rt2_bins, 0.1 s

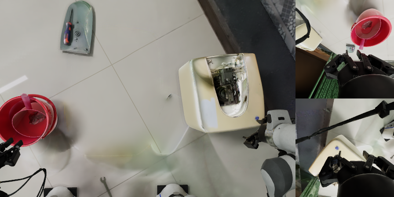R 399 -574 376, -1 1 -100, -74 67 1, 86. L 366 361 400, 54 -35 -76, 20 94 -29, 40. Camera 500 -78 1336, 3 -7 -100, 0 -100 7

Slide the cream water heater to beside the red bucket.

0 131 115 127 128 128 129 5 128 128 128 128 128 128 139
